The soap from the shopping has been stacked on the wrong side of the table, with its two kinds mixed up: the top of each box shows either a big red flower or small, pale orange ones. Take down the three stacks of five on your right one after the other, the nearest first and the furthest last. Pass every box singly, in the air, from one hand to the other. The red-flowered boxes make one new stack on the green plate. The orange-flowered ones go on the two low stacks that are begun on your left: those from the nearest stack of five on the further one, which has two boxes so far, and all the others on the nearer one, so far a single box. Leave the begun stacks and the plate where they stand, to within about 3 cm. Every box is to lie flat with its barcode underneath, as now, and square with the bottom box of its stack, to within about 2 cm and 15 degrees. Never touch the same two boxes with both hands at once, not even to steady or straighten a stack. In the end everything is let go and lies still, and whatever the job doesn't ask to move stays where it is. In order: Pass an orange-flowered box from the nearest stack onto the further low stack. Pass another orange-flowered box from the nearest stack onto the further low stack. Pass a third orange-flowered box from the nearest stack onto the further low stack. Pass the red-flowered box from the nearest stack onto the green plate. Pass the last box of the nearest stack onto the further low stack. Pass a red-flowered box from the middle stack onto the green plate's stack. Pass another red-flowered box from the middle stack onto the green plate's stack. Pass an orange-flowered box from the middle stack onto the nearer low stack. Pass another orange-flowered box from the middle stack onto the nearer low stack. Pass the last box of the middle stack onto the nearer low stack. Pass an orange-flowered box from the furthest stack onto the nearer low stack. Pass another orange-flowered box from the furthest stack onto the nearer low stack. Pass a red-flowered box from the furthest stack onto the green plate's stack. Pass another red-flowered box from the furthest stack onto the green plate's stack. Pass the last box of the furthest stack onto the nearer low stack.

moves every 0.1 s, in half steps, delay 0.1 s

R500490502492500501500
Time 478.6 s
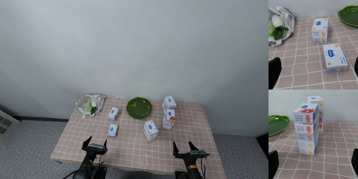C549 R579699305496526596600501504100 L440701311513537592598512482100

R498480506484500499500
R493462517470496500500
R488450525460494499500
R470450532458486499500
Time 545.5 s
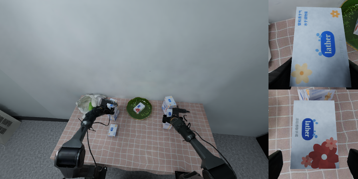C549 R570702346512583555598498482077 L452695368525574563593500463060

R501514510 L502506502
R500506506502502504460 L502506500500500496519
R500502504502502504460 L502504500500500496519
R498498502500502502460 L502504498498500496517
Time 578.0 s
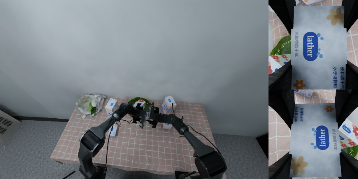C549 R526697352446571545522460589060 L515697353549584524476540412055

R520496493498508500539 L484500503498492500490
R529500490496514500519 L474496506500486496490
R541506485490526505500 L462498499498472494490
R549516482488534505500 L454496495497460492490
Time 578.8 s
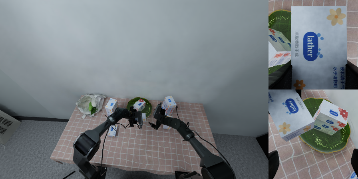C549 R537694349456570556550467580099 L503703349541586530507529405055

R553534490486544507500 L460502481497450490490
R551534490486544505500 L462502481497450490490
R549534490486542505500 L464502479497450490490
R550534492486542507500 L466502476499452490490
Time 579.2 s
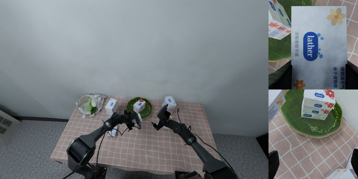C549 R545697347467571562571475566099 L495706345534587535535523409055

R546536493488542507500 L466502476499452490490
R545536491488542507500 L466502476499452488490
R545536491488542507500 L468502476499452488490
R543536491488540507500 L468504476499454488490
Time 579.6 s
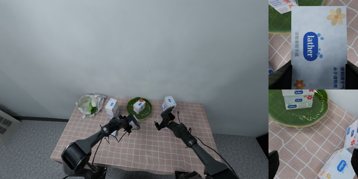C549 R553700346479574564586483547099 L488709340525589539561517422055

R542538493488540507500 L470504476499454488490
R541538491488540507500 L470506476499454488490
R541542489486540505500 L470506476499454488490
R543548487484540505500 L470506476497456488490
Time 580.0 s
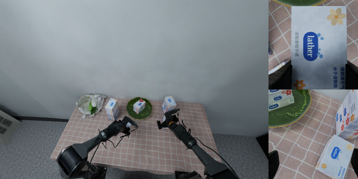C549 R559702346490575566596491526099 L481713335517590541581511442055

R543552487482540503500 L470508474497456490490
R543556487482540503500 L468510472495456490490
R543556487482542503500 L466514470495456492490
R541554487482540503500 L468514472495458492490
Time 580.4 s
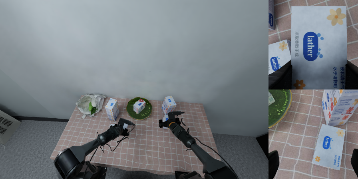C549 R564707345500578563600497503099 L475716330509591540594505466055

R531546488484528501500 L479506482498472494490
R525544488486520499500 L483504487500478494490
R519540491490516497500 L483504491502484496490
R518538493490518497500 L483506493502484496490
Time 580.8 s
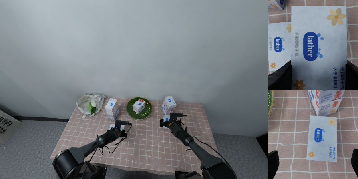C549 R567711344506581558599501488099 L471718327504592538599502483055

R518536493490516497500 L486506495502488496490
R515532491492510497500 L492500499502494498490
R510530495494504494500 L492498505
R508530497494500494500 L493496511
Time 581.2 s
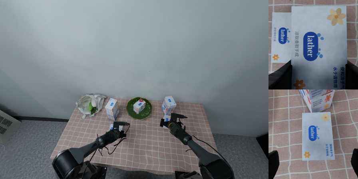C549 R569714344509582556598503479099 L469720326502593537599502490055

R508534499493498492500 L491496513506504498490
R506534500494496494500 L493496513506504498490
R504528498496496494500 L499496510504506498490
R504524496496496494500 L503494508504506498490
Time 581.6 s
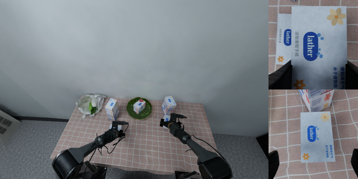C549 R569716345510582556598502480099 L467720328502593537600502491055

R506522494494498494500 L506494506504506498490
R505524492494496494500 L508494505506504498490
R505522490494496494500 L508494505506504498490
R505522492494496494500 L508494503506504496490
